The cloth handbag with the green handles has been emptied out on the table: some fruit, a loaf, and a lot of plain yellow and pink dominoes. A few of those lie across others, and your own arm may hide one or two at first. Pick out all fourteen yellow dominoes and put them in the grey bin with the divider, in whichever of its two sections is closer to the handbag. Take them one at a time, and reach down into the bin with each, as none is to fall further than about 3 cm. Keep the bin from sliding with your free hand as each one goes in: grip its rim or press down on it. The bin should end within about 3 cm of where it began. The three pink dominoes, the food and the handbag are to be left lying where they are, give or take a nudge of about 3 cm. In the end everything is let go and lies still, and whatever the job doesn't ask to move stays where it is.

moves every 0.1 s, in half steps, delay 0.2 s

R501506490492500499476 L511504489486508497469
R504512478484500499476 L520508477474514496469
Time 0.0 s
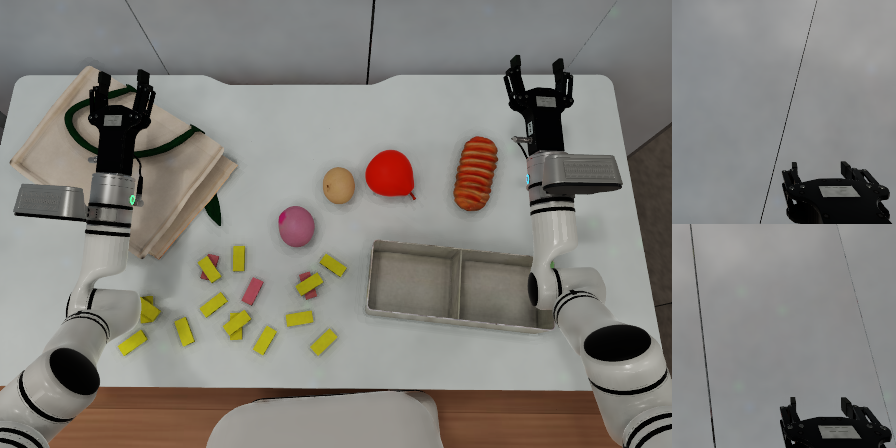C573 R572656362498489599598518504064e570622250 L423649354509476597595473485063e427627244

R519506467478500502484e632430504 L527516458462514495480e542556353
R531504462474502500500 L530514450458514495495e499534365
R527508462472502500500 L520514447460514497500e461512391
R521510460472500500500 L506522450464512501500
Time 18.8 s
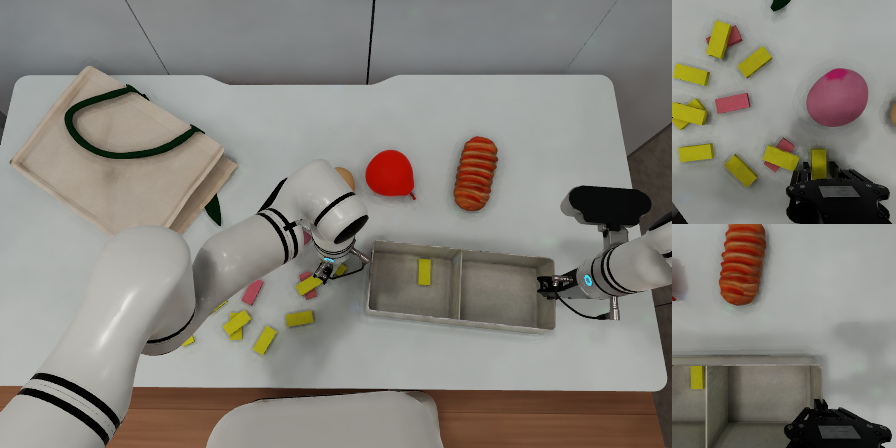C573 R584698281500600500599500489002e577562274 L497711296500600501557500582032e459604266

L500500500500500500481
L500500500500500500482
L502482500500504498482
L502464500500506498482
L506444500502518496490
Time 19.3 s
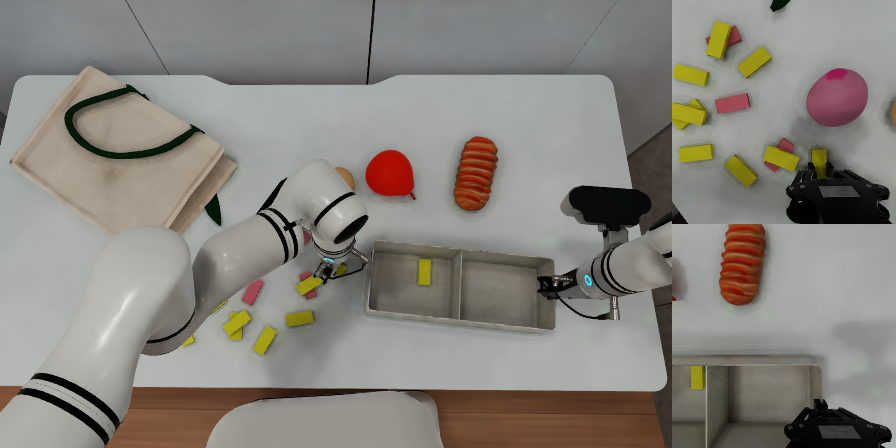C573 R584698281500600500599500489002e577562274 L497710295500600500558500581019e459603266

L516428497505528492490
L533420491507532491490
L539418489507534489490e478450524
L552434482505536488490e495460516
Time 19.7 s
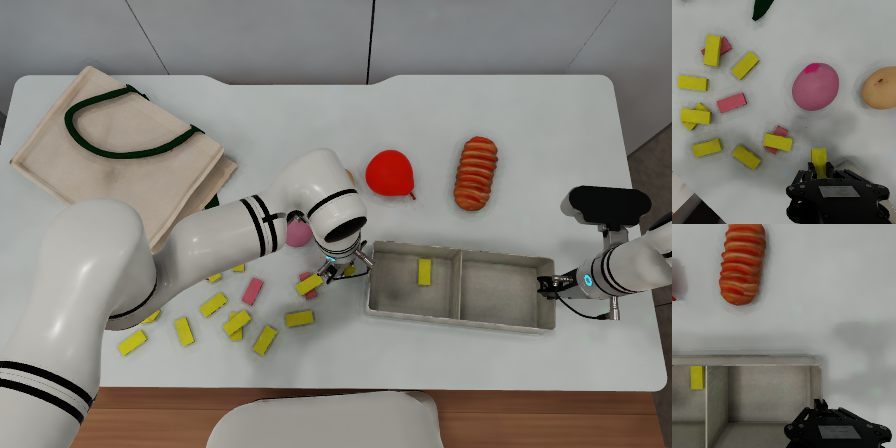C573 R584698281500600500599500489002e577562274 L502696293506600501572495570019e452598271

L554454482507534491490
L537476485504520494490
L539492483503522492490
L550502476505532490490
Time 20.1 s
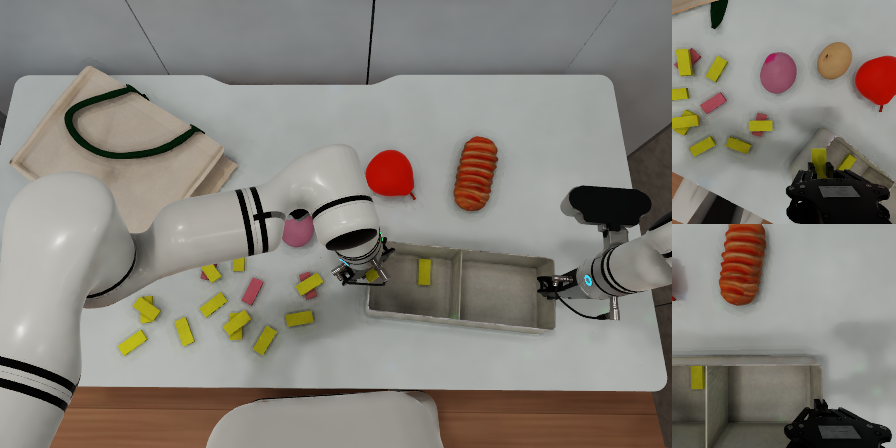C573 R584698281500600500599500489002e577562274 L511687289513599502583488554019e450592274

L561514467505536486490
L557526468505536488490
L548538474503534490490
L546546478503534488490
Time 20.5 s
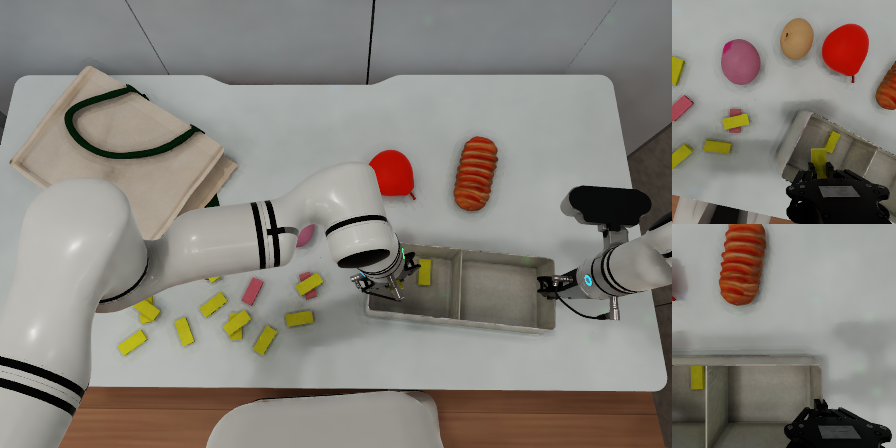C573 R584698281500600500599500489002e577562274 L521687285521598502592480533019e453594272

L536548479503534488490
L528548482503534490490
L515530489500518494490
L513526491500516494490
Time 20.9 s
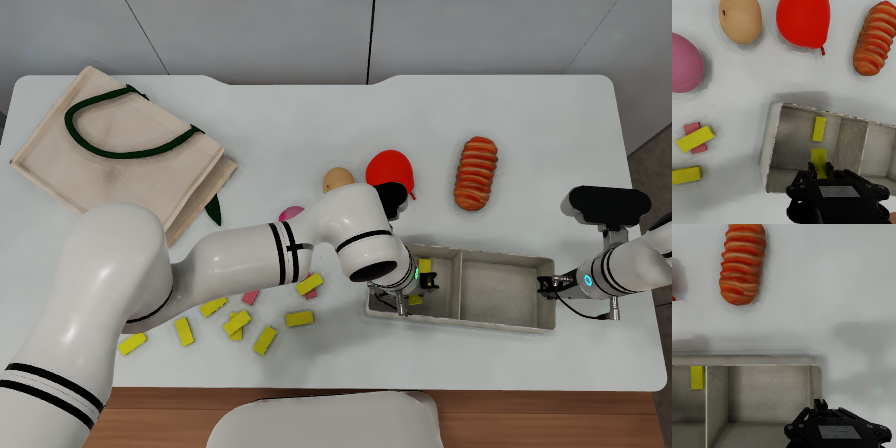C573 R584698281500600500599500489002e577562274 L529696281529596499596471507019e456600269

L515528493503524492490e509510491
L511522493500516494490e508504495
L508518495500506496490
L508518499
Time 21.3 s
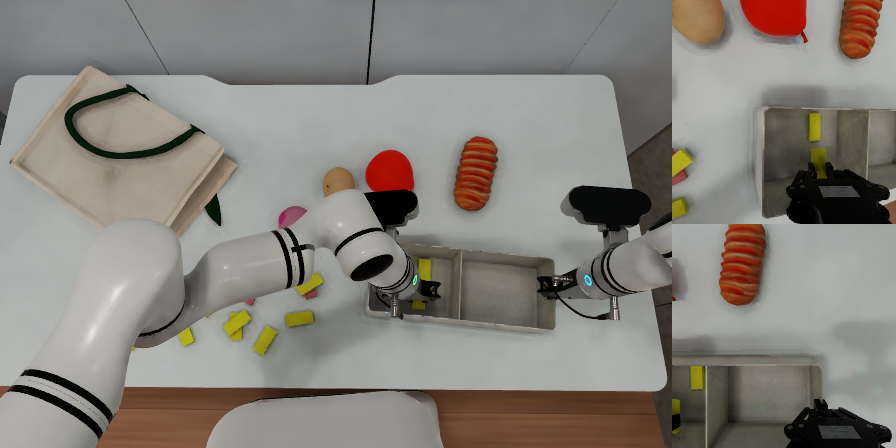C573 R584698281500600500599500489002e577562274 L532701280533594495594467493019e458603267

L506518496500504500490
L506516496
L508514495
L508512495
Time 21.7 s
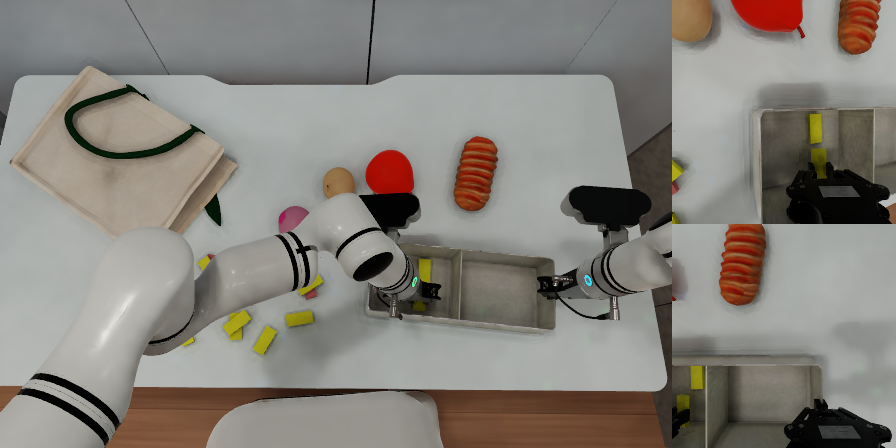C573 R584698281500600500599500489002e577562274 L533704280534594495593466490019e460604265

L508510497
L508512497e514494497
L506508496e512492499
L504500500
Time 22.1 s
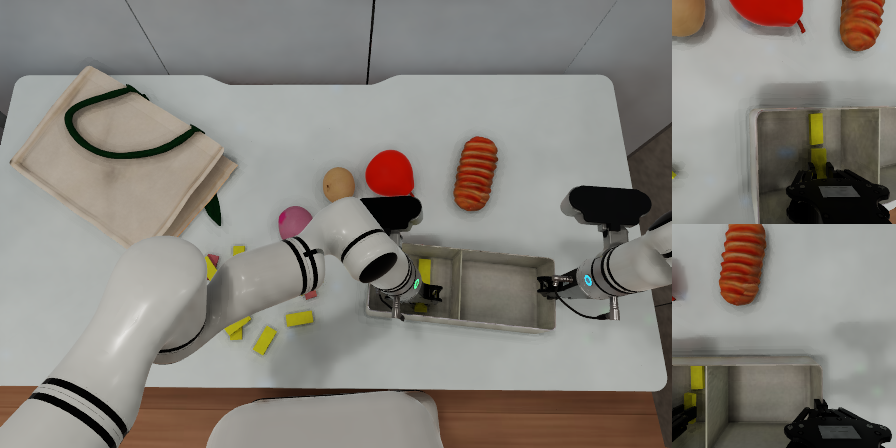C573 R584698281500600500599500489002e577562274 L533707280534594494593466490019e462605264

hold
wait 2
L500500500500500500514
L500500500500500500514
L500498500500500500512
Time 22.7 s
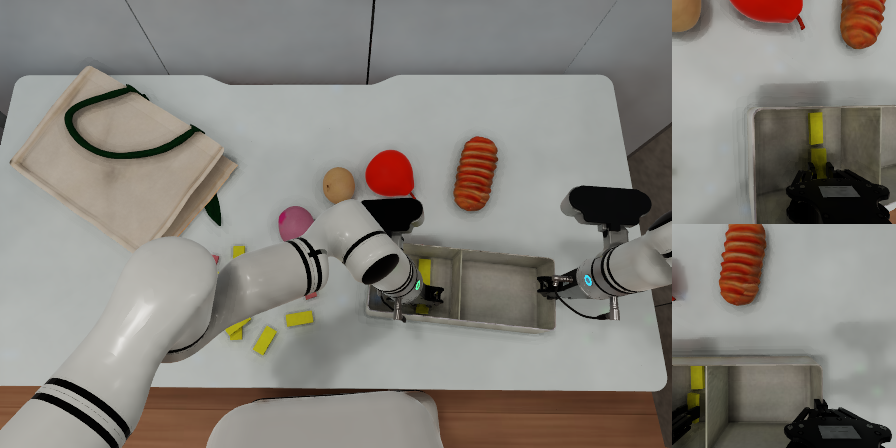C573 R584698281500600500599500489002e577562274 L534707279534594494593466490020e463604264

L500496502
L492482503502502500500
L484466503502504502500
L459446511504514506500
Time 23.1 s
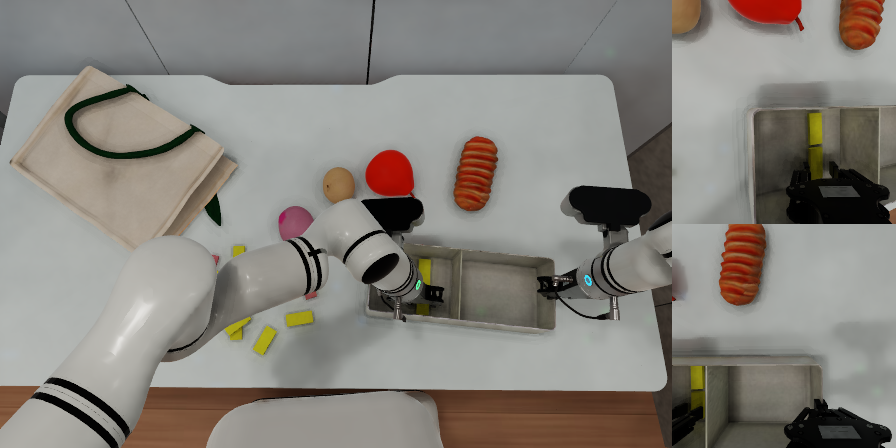C573 R584698281500600500599500489002e577562274 L534706279534594494593466489032e462603265

L442432518505522508500
L426426524507522509500e440428543
L416426523507522509500e435426539
L418442526507524509500
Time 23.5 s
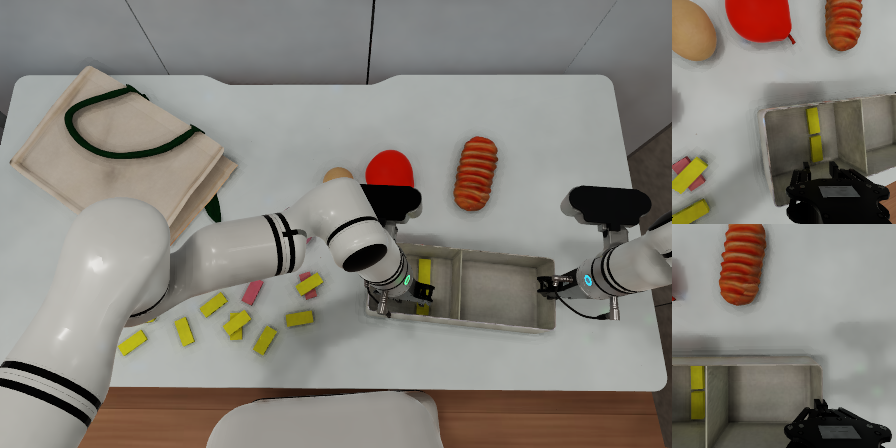C573 R584698281500600500599500489002e577562274 L526695279529595492593470478032e454596271

L426462524507524509500
L430488517505522508500
L429504514505522508500
L429526512505522508500
